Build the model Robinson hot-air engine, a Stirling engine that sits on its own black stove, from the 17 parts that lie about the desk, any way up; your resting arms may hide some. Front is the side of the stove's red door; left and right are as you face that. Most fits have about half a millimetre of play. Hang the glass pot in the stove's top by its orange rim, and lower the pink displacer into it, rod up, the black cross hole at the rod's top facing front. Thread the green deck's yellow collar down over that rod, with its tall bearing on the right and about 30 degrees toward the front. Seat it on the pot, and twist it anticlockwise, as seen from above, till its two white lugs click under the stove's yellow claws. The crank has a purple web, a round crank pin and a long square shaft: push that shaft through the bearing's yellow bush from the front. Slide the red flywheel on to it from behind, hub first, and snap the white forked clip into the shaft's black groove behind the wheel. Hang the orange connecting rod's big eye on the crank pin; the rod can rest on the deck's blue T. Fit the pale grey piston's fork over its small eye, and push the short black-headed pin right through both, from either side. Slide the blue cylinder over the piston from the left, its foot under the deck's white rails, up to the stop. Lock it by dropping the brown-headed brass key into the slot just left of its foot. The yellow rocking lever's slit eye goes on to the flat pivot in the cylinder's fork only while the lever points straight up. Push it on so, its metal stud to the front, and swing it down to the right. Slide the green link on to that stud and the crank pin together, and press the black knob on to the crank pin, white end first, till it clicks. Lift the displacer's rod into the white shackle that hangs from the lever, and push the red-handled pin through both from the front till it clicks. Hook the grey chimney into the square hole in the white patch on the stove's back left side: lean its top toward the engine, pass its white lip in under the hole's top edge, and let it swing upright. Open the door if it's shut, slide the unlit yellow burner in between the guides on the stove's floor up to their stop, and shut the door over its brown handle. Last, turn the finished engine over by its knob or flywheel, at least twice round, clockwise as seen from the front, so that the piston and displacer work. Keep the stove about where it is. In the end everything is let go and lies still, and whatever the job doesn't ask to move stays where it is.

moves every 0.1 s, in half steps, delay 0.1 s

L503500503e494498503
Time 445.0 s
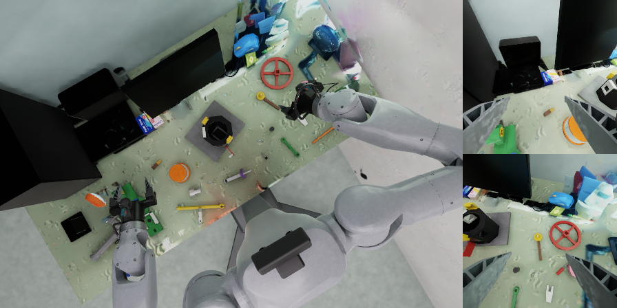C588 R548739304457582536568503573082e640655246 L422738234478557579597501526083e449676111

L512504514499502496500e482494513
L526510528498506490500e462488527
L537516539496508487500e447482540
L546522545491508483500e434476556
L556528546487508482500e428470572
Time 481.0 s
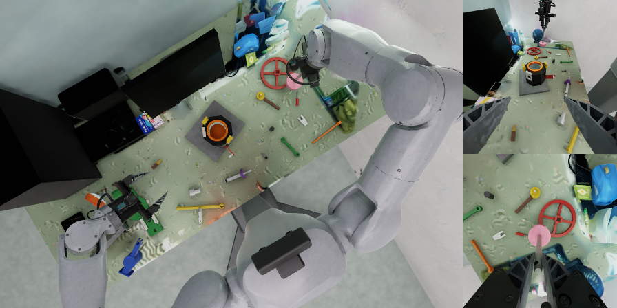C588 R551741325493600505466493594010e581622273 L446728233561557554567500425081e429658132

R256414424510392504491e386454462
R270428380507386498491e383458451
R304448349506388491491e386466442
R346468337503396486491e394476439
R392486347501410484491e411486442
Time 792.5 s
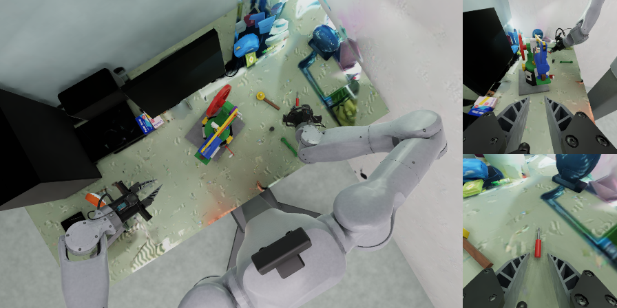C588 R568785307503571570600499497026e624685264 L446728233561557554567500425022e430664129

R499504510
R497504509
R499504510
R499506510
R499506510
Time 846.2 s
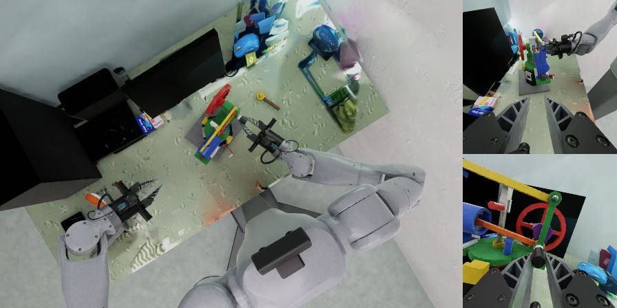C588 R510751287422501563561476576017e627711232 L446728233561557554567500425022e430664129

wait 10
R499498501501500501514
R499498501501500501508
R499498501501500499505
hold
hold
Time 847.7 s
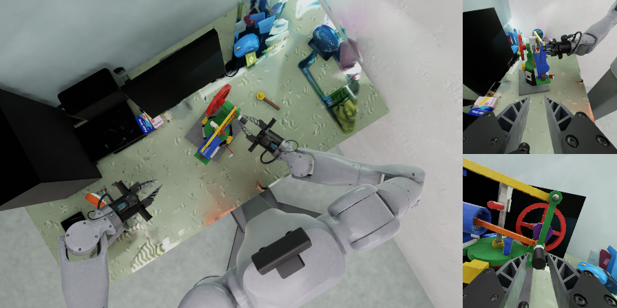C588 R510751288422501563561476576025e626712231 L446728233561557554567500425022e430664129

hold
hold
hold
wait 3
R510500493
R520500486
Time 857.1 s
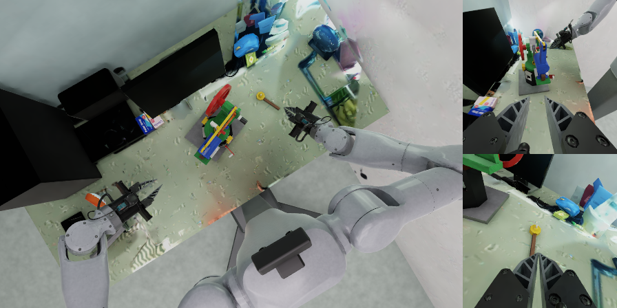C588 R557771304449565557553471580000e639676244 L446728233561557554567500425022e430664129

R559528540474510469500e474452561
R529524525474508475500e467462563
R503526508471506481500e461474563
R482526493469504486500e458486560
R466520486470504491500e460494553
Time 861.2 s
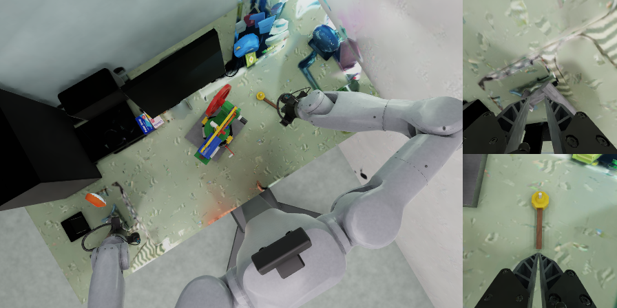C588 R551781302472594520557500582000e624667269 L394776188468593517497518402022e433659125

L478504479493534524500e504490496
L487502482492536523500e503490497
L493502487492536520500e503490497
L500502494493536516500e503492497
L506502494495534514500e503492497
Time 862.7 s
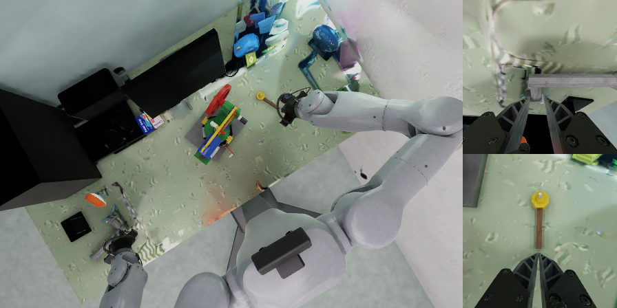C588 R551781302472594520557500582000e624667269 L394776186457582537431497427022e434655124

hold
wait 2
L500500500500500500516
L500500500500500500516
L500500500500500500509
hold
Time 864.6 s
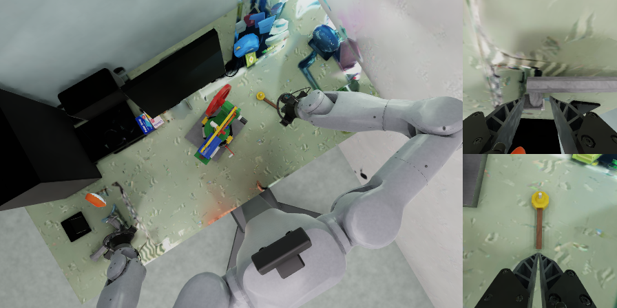C588 R551781302472594520557500582000e624667269 L391782189457582537431497427037e431660128

L490518510
L490518513
L493514510
L494512509
L494510506
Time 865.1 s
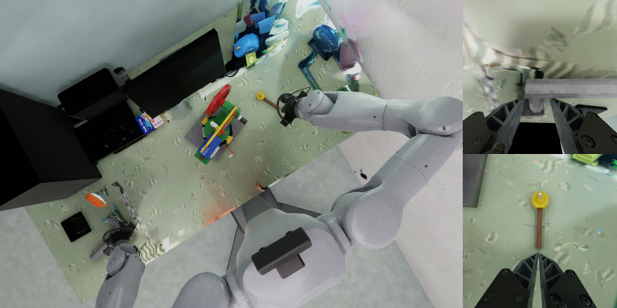C588 R551781302472594520557500582000e624667269 L389785191457582537431497427037e429664131

L494510506
L494510506
L496510507
L497506506
L500504503
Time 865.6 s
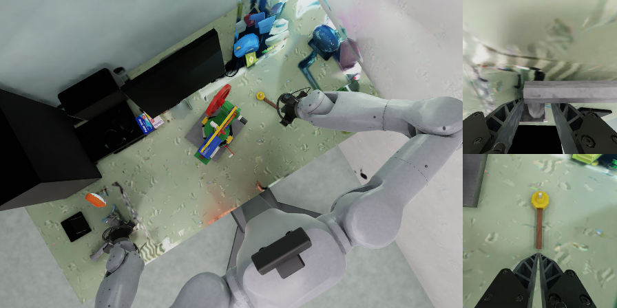C588 R551781302472594520557500582000e624667269 L388787192457582537431497427037e428666132

hold
hold
hold
L500500500500500500463
L500500500500500500463
L500500500500500500477
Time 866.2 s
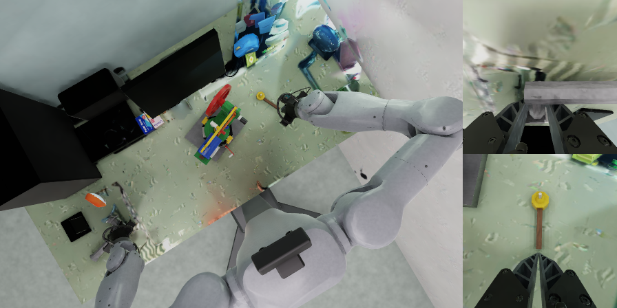C588 R551781302472594520557500582000e624667269 L388788192457582537431497427022e429665132

L500500500500500500479
L500500500500500500479
L500500500500500500479
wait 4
L506462508503496497490
L510422515506494491490
L519426538511490483490
L530452552515486476490
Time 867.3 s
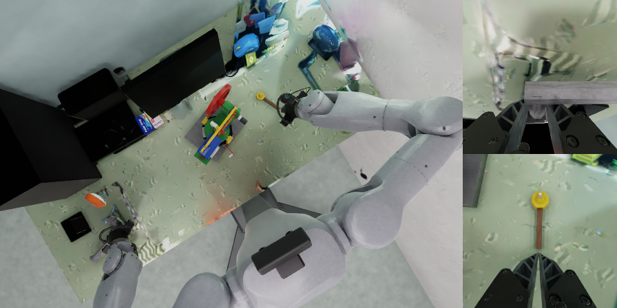C588 R551781302472594520557500582000e624667269 L391778194462584537435504424022e431661128

L525478541510492484490
L523478536508492483490
L537476542511486472490
L542468552512484470490
L542470546512484470490
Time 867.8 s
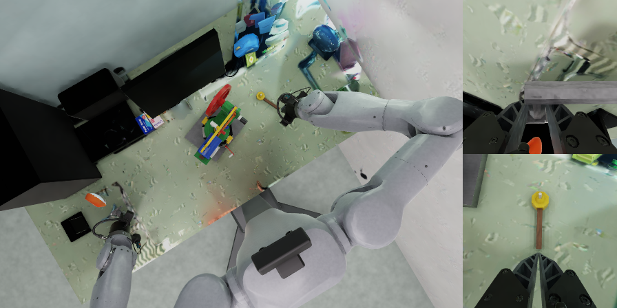C588 R551781302472594520557500582000e624667269 L401773205477588541449525418022e432659127

L543472542509484470490
L542476538508484469490
L539478538509482470490
L539480535507482470490
L540482533505482469490
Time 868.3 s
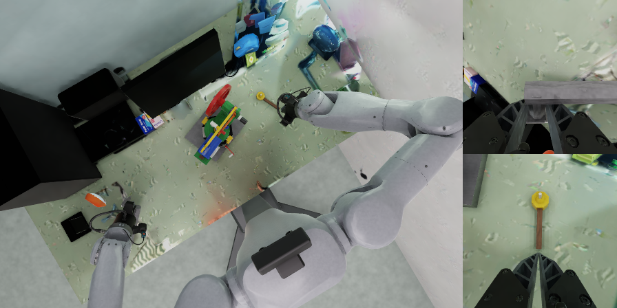C588 R551781302472594520557500582000e624667269 L411768213494589545471542414022e432659127

L537484533507482470490
L532490531505480472490
L530492529505480472490
L529492531505480472490
L527496526505478472490
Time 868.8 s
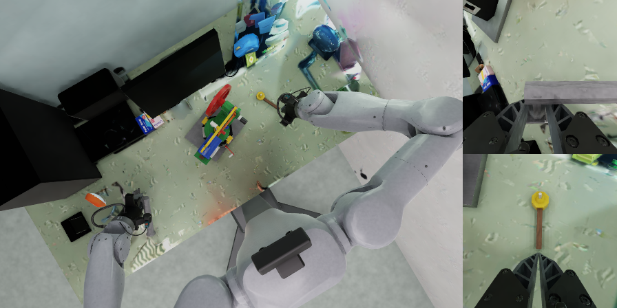C588 R551781302472594520557500582000e624667269 L422766221512586550505550414022e430662129

L526498528505478472490
L524502527505478472490
L524504527507478473490
L524506527507476473490
L526510525505476472490
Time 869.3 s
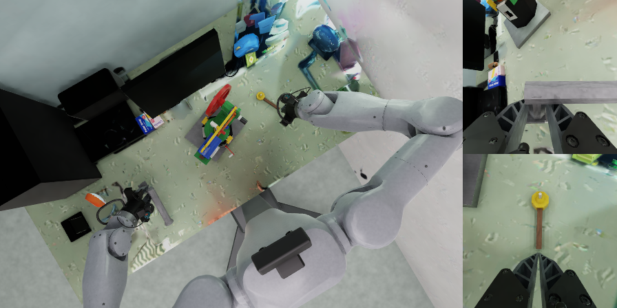C588 R551781302472594520557500582000e624667269 L428765228521578559537550421022e428664132

L524512524508478472490
L524512524509478473490
L526514522509478473490
L527514524509478473490
L527516524509478473490
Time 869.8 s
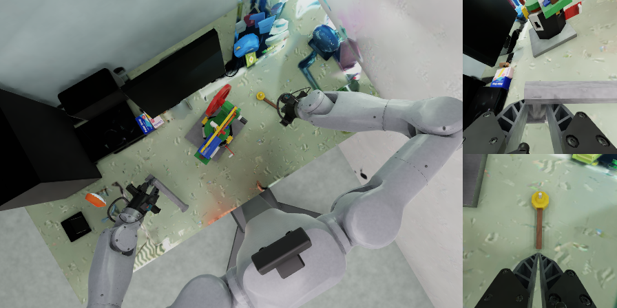C588 R551781302472594520557500582000e624667269 L434767236525566571564544437022e426669136

L529518525512478473490
L527520524514478472490
L527522521515480473490
L526522519514482477490
L521518510507488484490
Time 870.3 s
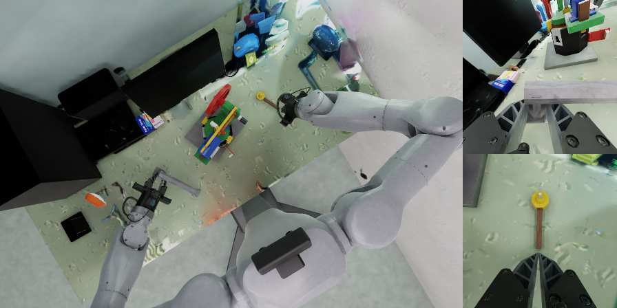C588 R551781302472594520557500582000e624667269 L439771243523549584584533458022e425675141

L514520503501496493490
L504520501
L503518500
L503514500
L503514500
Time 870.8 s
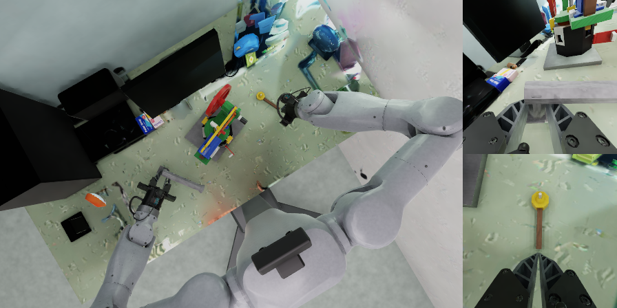C588 R551781302472594520557500582000e624667269 L441775243523548585586531460022e424679145

L503512500
L504512499
L504512499
L503508500
hold
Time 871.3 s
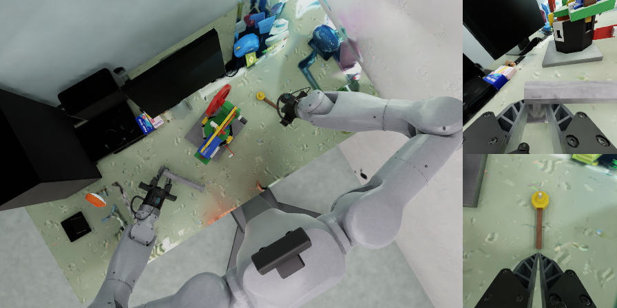C588 R551781302472594520557500582000e624667269 L441778243523548585586531459022e424680146

hold
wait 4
L503506500
L503510500
L506512500
L504510501
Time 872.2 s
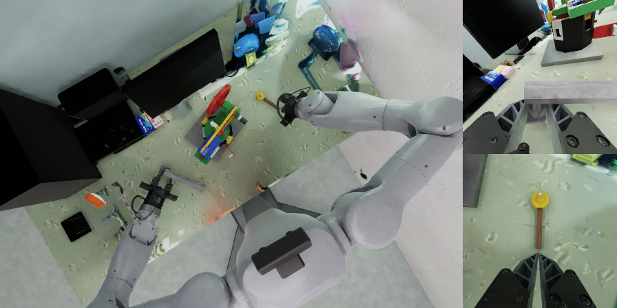C588 R551781302472594520557500582000e624667269 L441780243523548585586531459022e424682147

L503508500
L503508500503502500490
L503510500
L503508500
L501504499
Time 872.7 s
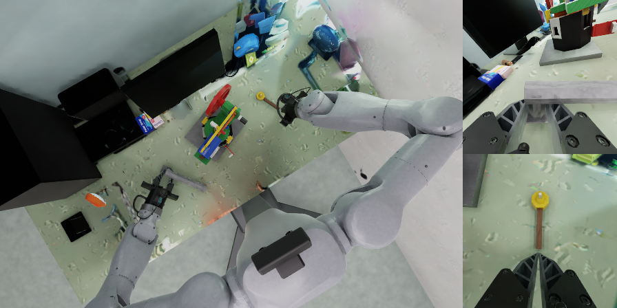C588 R551781302472594520557500582000e624667269 L442781244524546585586531459022e424683148

L500504497
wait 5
L501502499497500500514
L500502500497500500512
L500500500500500500509
L497496503
L500496503
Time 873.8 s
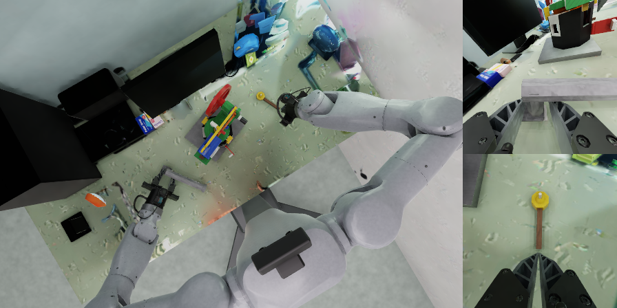C588 R551781302472594520557500582000e624667269 L442782243524547585586531459032e425683147

L500496503
L500496503
L500496503
L500496503
L500496503
L500496503
L500496503
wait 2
L493482476
L485468452
L484476456
L489480456499502504500
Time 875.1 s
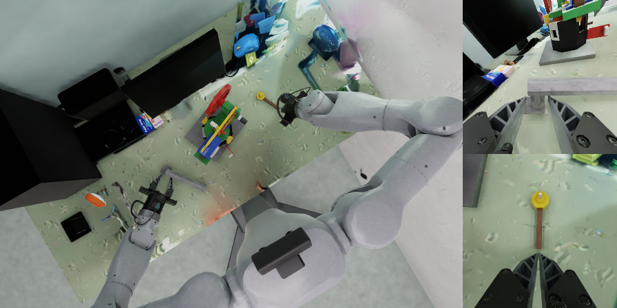C588 R551781302472594520557500582000e624667269 L440778237523547585586532459032e425679143

L494472449500504508500
L498484459500506523500
L508496480500510531500
L518498493502512533500
L517496491502512533500
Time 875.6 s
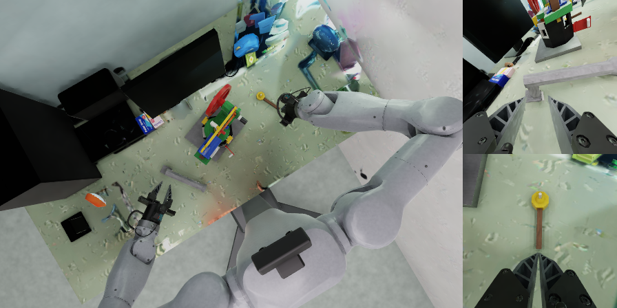C588 R551781302472594520557500582000e624667269 L441775230520551584573550453032e426673138

L518494490503514531500
L514494491502514533500
L514496491502512533507
L515492493503512531507
L515494490500514531500
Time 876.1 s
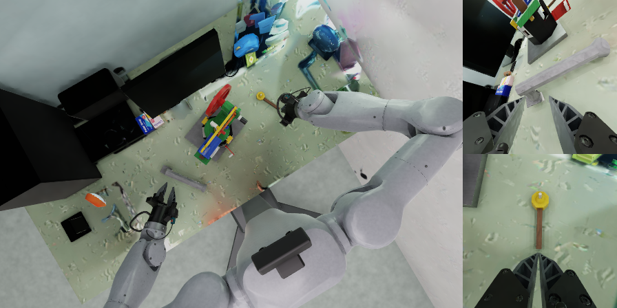C588 R551781302472594520557500582000e624667269 L445773228514554583548570447038e427670136

L514494491499514533500
L514494491501512534500
L515494493502512533500
L517496491500514531500
L514496491499512533500
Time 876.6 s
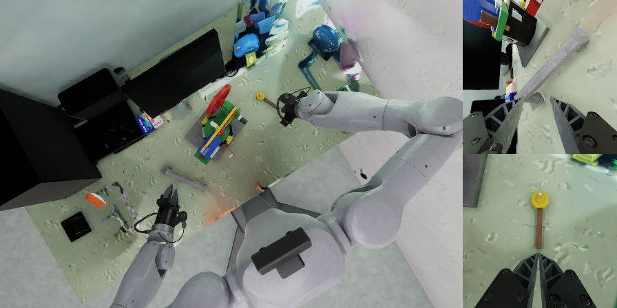C588 R551781302472594520557500582000e624667269 L448772227507557582517580443039e427669134

L514496491496512533500
L517496491498512531500
L517496491499512533500
L520498491496514533500
L523496494498514531500
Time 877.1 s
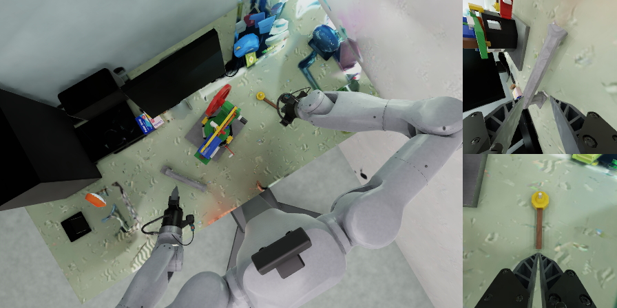C588 R551781302472594520557500582000e624667269 L451771225498559580484579441039e427670134

L521496495499512533500
L524498493498512531500
L525498494499512530500
L517504503500508520500
L513508510500506508500
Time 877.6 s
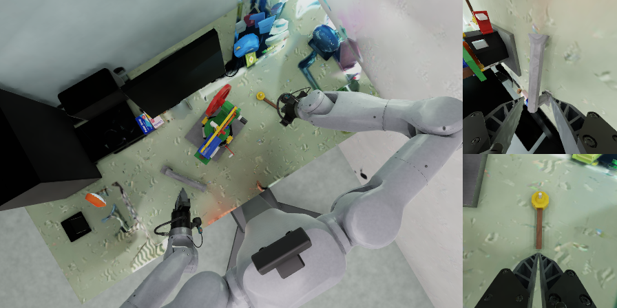C588 R551781302472594520557500582000e624667269 L455771224490558581457571444039e427673136

L506508511500504506500
L502506510500502506500
L500506511500502506500
L500506511502502507500
L500504511502502507500
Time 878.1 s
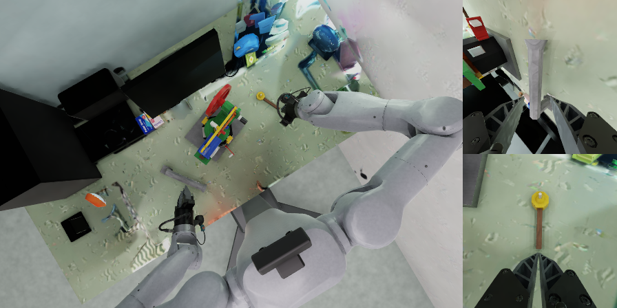C588 R551781302472594520557500582000e624667269 L456772226489558581452568445039e426676139

L502504507
L499500504
hold
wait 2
L496508513e500510506
L491524541e500532517
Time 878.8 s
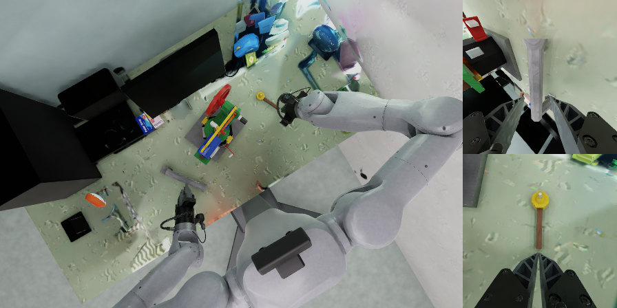C588 R551781302472594520557500582000e624667269 L456773228488557581450567445039e426678140

L491534561e503548525
L492526554e505542521
L496512524e503522508
L499504504
hold
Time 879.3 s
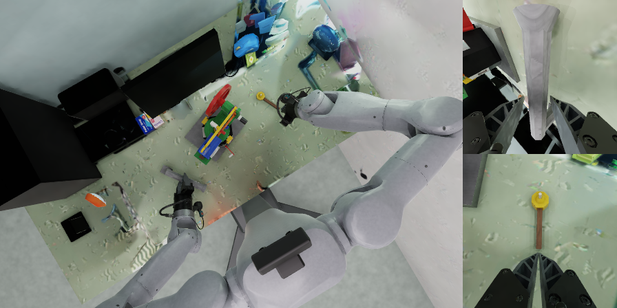C588 R551781302472594520557500582000e624667269 L454778237488557581450567445039e427685144

hold
hold
L500502500501500499461
L501500501501500499461
L501500499500500500475
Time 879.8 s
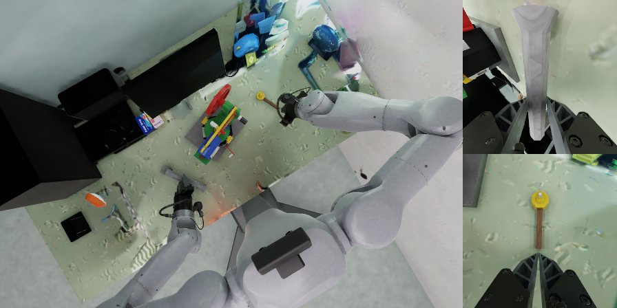C588 R551781302472594520557500582000e624667269 L454778237488557581451568446024e427686144

L501500499499500501477
L501502499500500500477
L500502500500500500477
hold
hold
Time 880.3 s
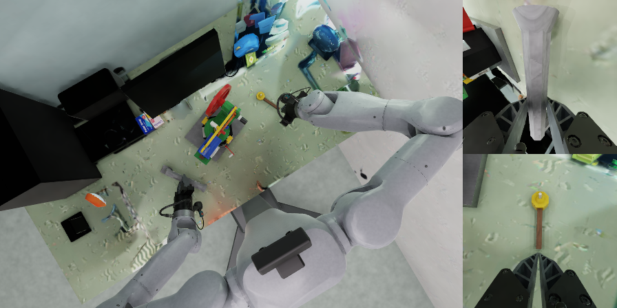C588 R551781302472594520557500582000e624667269 L454778237488557582450568446024e427684143

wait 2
L500464503497498494490
L500426508497498489490
L493430527498498479490
L489460534495496468490
L485470538494494466490
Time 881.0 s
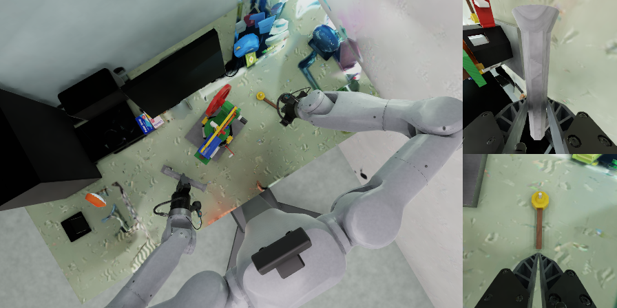C588 R551781302472594520557500582000e624667269 L455770239495562578461571441024e426678140

L482470538494494466490
L479470536494494466490
L478472534492494468490
L479474533492494468490
L478474534494494466490
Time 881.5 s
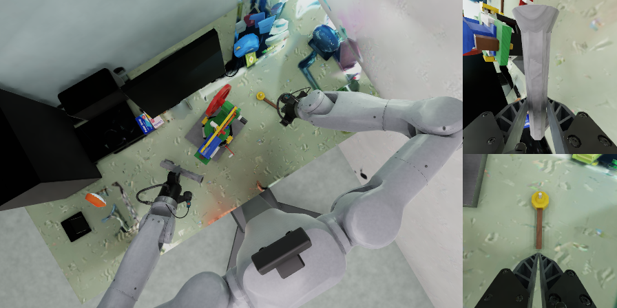C588 R551781302472594520557500582000e624667269 L453765247516568571493573432024e425674141

L479474533494494466490
L481476534492494468490
L485478536492492468490
L486478540492492465490
L491480541492492465490
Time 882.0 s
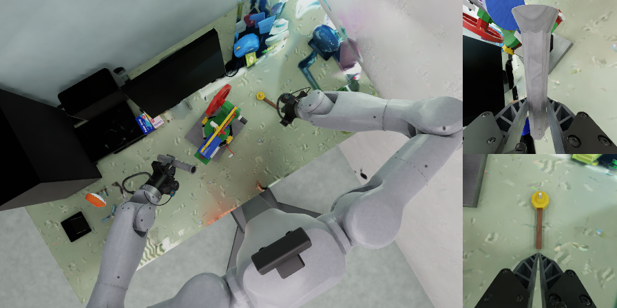C588 R551781302472594520557500582000e624667269 L450761253533567566518565426024e424676144

L494480544494492466490
L504482548494492466490
L506484554491492466490
L516486561492492465490
L522486566492490465490
